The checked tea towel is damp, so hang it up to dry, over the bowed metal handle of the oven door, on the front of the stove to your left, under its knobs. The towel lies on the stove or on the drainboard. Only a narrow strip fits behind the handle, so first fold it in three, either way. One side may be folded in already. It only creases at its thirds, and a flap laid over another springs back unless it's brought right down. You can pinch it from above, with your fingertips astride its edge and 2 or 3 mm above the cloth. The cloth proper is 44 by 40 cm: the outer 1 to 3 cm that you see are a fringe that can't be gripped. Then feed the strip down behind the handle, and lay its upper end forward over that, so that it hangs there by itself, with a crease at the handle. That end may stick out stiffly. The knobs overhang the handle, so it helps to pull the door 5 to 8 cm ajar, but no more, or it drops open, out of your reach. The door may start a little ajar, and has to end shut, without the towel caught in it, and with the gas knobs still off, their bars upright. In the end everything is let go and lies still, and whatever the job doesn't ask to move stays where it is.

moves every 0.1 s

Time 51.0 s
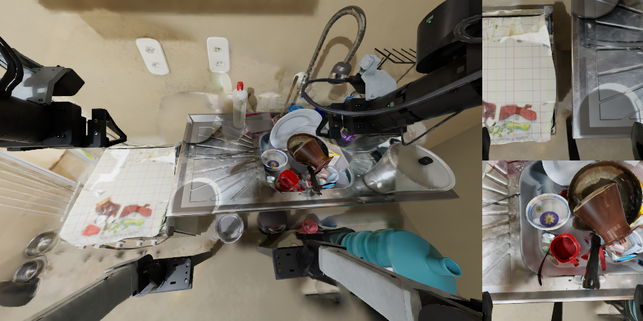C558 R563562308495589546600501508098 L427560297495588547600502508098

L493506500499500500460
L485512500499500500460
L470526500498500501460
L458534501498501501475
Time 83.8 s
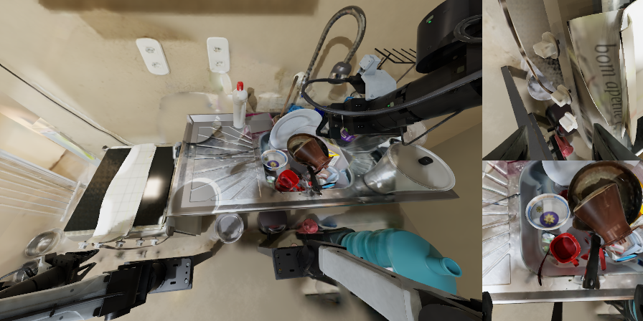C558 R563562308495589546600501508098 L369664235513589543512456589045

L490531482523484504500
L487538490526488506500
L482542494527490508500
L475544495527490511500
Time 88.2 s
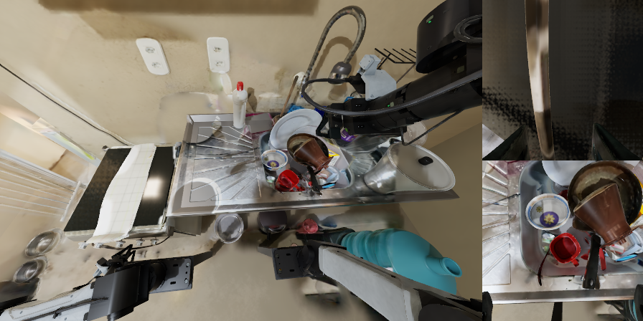C558 R563562308495589546600501508098 L366718243498560580496420559045

L500519509502495501500
L499514505501496502500
L499512503501497503500
L501512503501497502500
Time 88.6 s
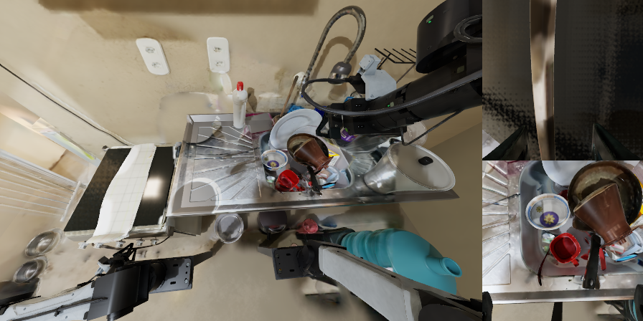C558 R563562308495589546600501508098 L365719244497560580494420560045

L503511503502498502500
L504511503502498502500
L504510502502498501466
L501506501501499501466
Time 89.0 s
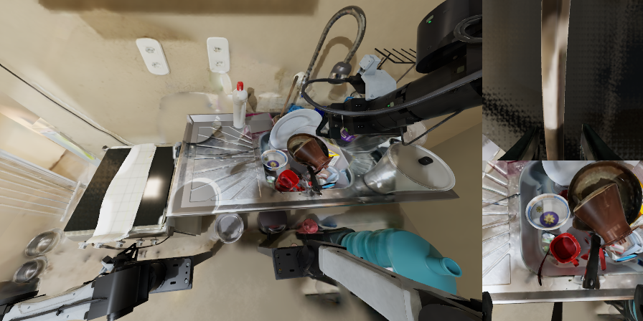C558 R563562308495589546600501508098 L367722245496558581493419558023

L496502499500499502481
L495502497498501503500
L495502497498501504500
L495502497498501503500
L496503492498501503506
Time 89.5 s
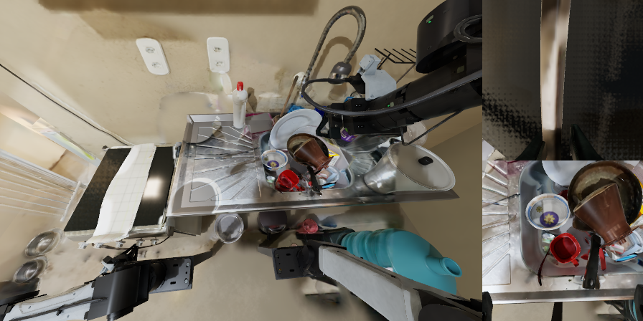C558 R563562308495589546600501508098 L367722246495557582491418557015

L497504487498501503500
L497505482498501503500
L498506475497501503500
L499508469496501503500
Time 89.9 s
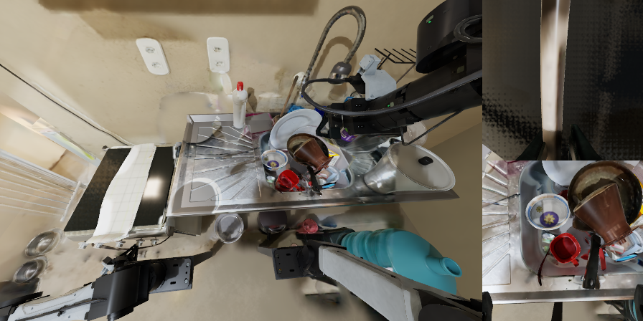C558 R563562308495589546600501508098 L367722245495553584492416553015

L499509465494501503500
L498508469493502503500
L499508471492502502500
L498509472492503502500
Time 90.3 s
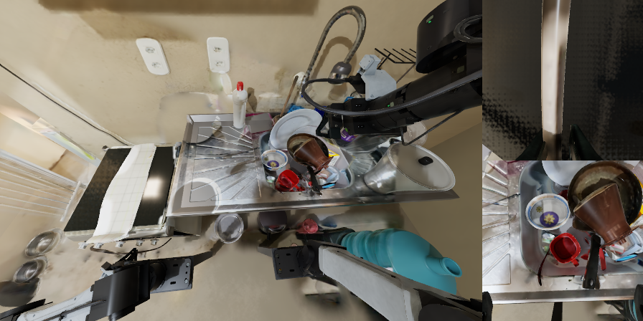C558 R563562308495589546600501508098 L368722240494551586492414551015

L498509471491503502500
L498509471491503502500
L498510472490503502500
L498510472490503502500
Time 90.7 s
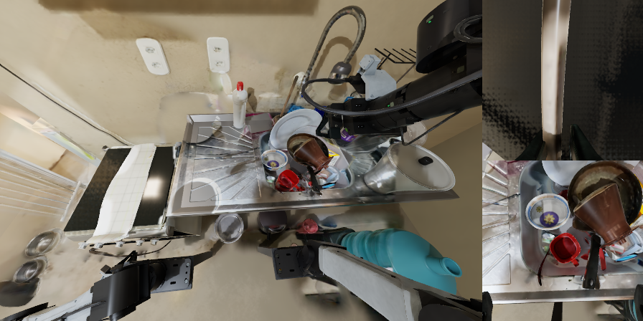C558 R563562308495589546600501508098 L368723238493550586492414550015

L498510472490503502500
L498510473490503502500
L498510475490503502500
L497509478490503502500
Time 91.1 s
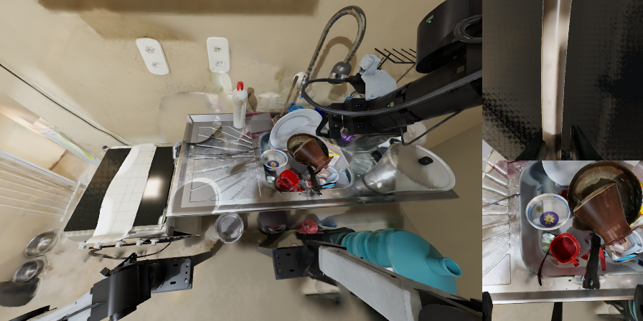C558 R563562308495589546600501508098 L368723236493550586492414550016

L497508480490503502500
L497508481490503502500
L497508481490503502500
L497508481490503502500
L497508481490503502500
L497508482490504502500
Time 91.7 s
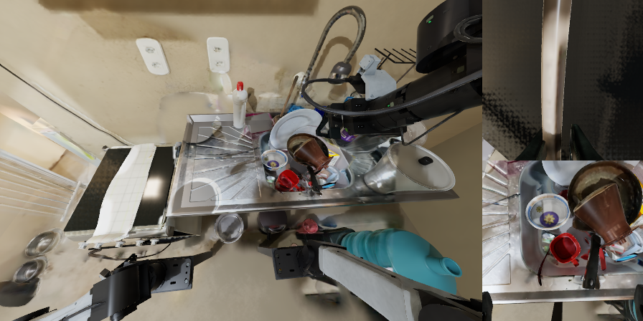C558 R563562308495589546600501508098 L368724235492551586491414550016

L497508485491504502500
L497507488492504502500
L497506489492504502500
L497506489492504502500
L497506490492504502500
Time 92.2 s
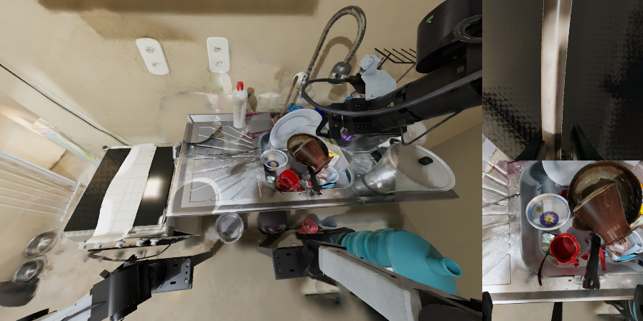C558 R563562308495589546600501508098 L368724233492552585491415551016

L498504495492504502540
L500501500492504502540
L501497502495503501530
L502489506500501497507
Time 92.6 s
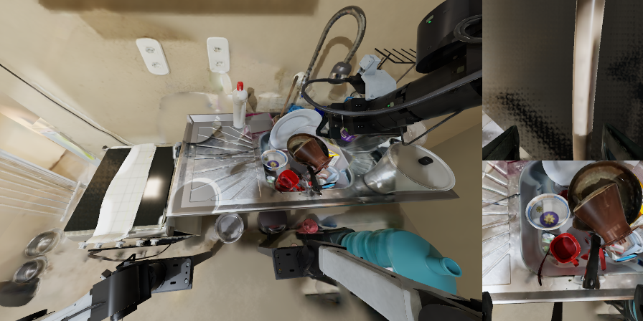C558 R563562308495589546600501508098 L369728231493560580497420560059

L499481502502500497500
L498474500503500496500
L499462495504500496500
L500454490504499496500
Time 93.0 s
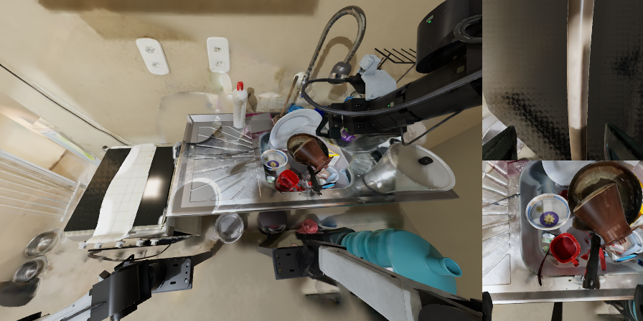C558 R563562308495589546600501508098 L367725229492562578500422562061

L503441486501499494500
L506433486498499492500
L507424492491500491500
L506421496485500492500
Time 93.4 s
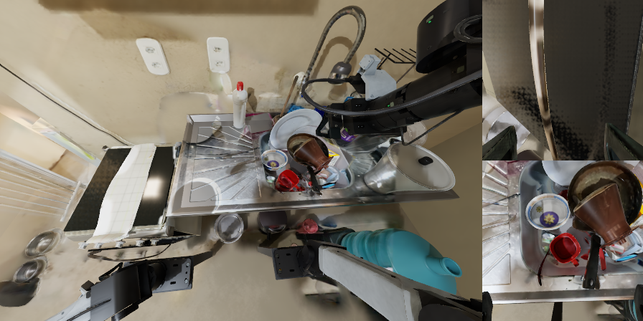C558 R563562308495589546600501508098 L368708222493568573498427568061

L506421505480499492473
L504425512478498493473
L506429523477497493485
L510431529477496493500
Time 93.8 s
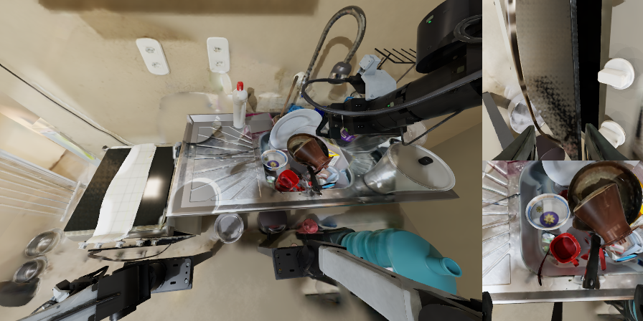C558 R563562308495589546600501508098 L368686223494583556499444583035

L514433530476495493500
L515433529476493493500
L516440533476492492500
L520447537476491490500
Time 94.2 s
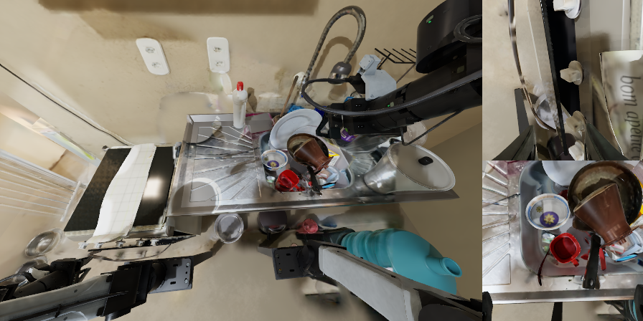C558 R563562308495589546600501508098 L364661234490595530503471596035

L528467541479490487500
L533484539482489485500
L532495532485488486500
L525496519489489488500
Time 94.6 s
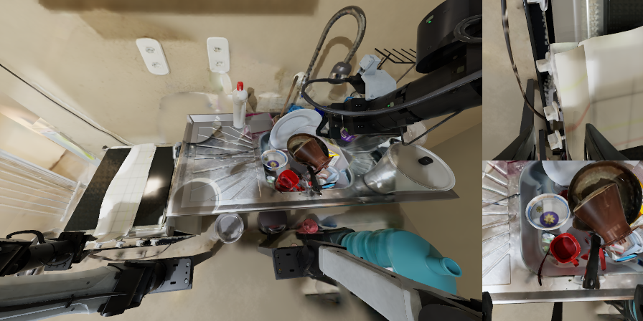C558 R563562308495589546600501508098 L367655248494599514500486599035

L518496515490490491500
L517497514491491492500
L519500514492493491500
L522502514493495491500
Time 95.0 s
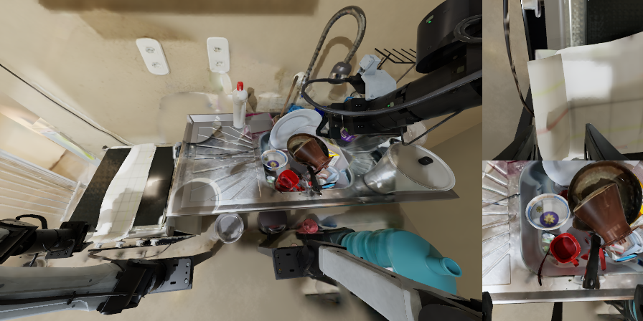C558 R563562308495589546600501508098 L365653253492599508496492600035

L523504510493495490500
L523505507493495490500
L523505504494495490500
L522505503495496491500
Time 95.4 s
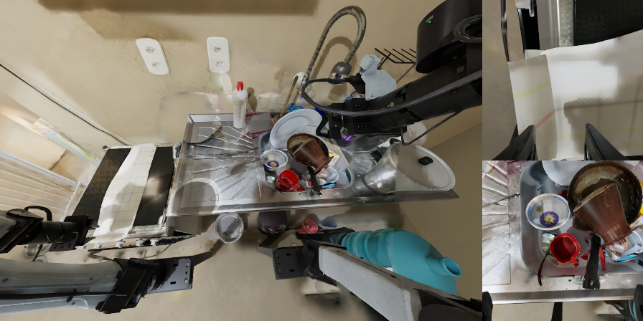C558 R563562308495589546600501508098 L365653257493600505494495600035

L523505503495496491500
L522505506494497491500
L522504506494497491500
L522504502495497491500
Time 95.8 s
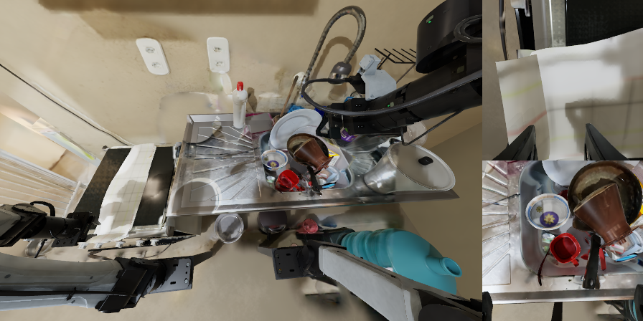C558 R563562308495589546600501508098 L365654259493600503494497600035

L523504498496496491500
L523505496496497491500
L523505496496497491500
L523505496496497491500
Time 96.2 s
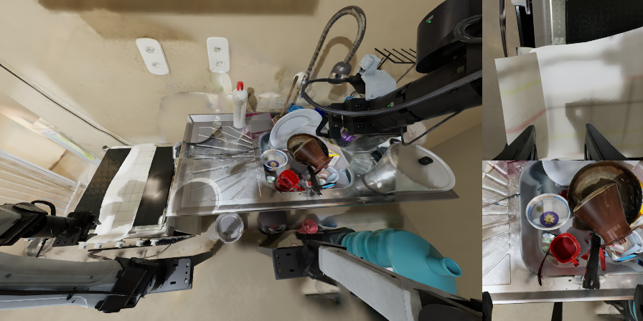C558 R563562308495589546600501508098 L366654259495600502492498600035

L521504497496498492500
L517503497497499493500
L512502497498499495500
L507501497499499497500
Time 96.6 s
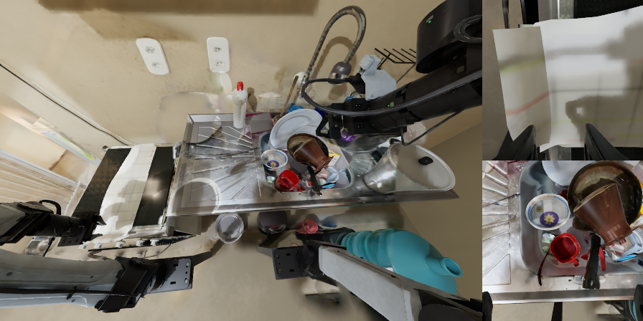C558 R563562308495589546600501508098 L370654259501600499491501600035

L503501499
hold
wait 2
L500506500
L500512501
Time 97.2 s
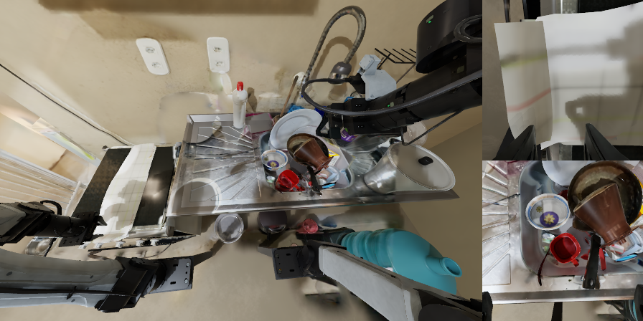C558 R563562308495589546600501508098 L371655258502600499490502599035

L500518502
L497520503
L494518504502501504500
L492515505502501505500
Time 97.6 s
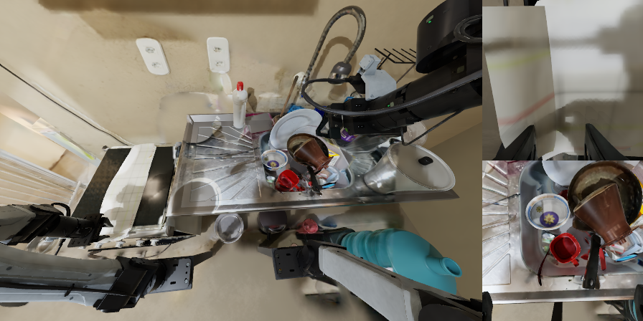C558 R563562308495589546600501508098 L373661257505600497490503599035

L492512506502501505500
L491511506502501505500
L492511505502501504500
L492509505502500504500
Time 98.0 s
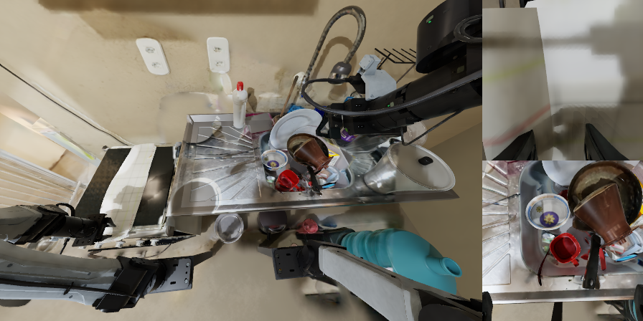C558 R563562308495589546600501508098 L373664258505600497491503600035

L493508504502500504500
L492507505502500505500
L492505504502500505500
L493504504502500504500
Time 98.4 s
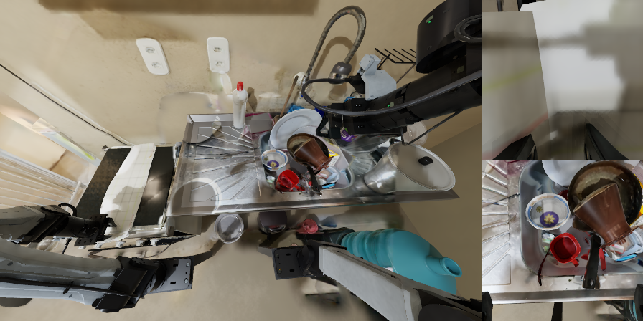C558 R563562308495589546600501508098 L372666258504600498490503600035

L494503503502500504500
L494502503502500504500
L494502503501500503500
L494502503501500503500
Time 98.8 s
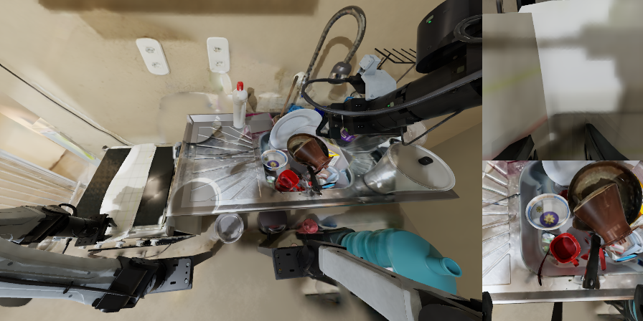C558 R563562308495589546600501508098 L372666258504600498490502600035

L495501503501500503500
L495500503
L498500502
hold
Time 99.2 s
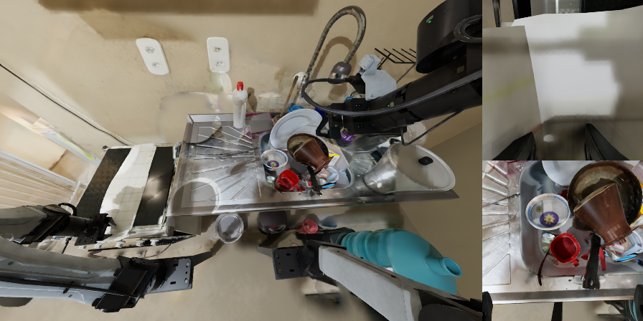C558 R563562308495589546600501508098 L371666259501600499490501600035

hold
L500500499500500500465
L500499499500500500465
L500500499500500500486
